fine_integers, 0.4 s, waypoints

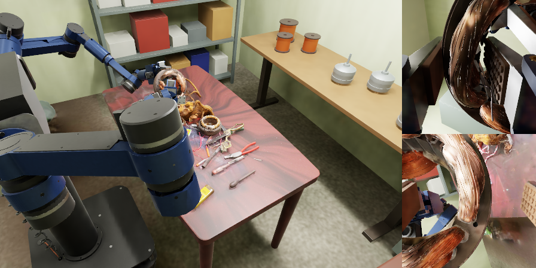R 468 -42 333, 34 76 -55, -35 -44 -82, 75. L 489 7 417, 6 -89 44, -8 -45 -89, 28. Camera 120 -840 918, 39 64 -66, 85 -52 0
46761,-4201,33254,-20766,6033,-1668,7472,48853,678,41660,1487,-16300,26362,2826

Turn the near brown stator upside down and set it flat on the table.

46715,-4156,33157,-20784,5989,-1683,7229,48849,676,41635,1509,-16201,26324,84
